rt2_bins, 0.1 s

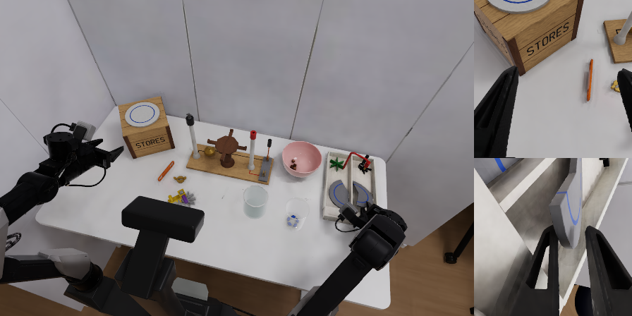R 423 -515 43, 90 0 -44, 41 -36 84, 18. L 312 305 269, 89 -10 -44, -11 -99 -1, 73. Camera -138 -195 965, 57 14 -81, 24 -97 0

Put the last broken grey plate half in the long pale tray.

0 119 128 137 128 128 128 202 145 130 122 130 131 137 0
